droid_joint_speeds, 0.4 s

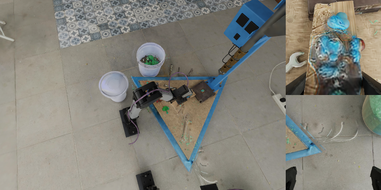R joints -13 74 91 -79 -6 -10, 277 -276 307, 49 -1 -87, -2 -100 0, 90. L joints 7 107 52 2 0 0, 434 285 34, 61 8 -78, 13 -99 0, 53. Camera 27 7 1054, 11 35 -93, 96 -30 0

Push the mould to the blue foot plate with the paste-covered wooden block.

[0.00, 0.00, 0.00, 0.00, 0.00, 0.00, 0.00, -0.01, -0.07, -0.13, -0.06, 0.03, 0.00, 0.87]
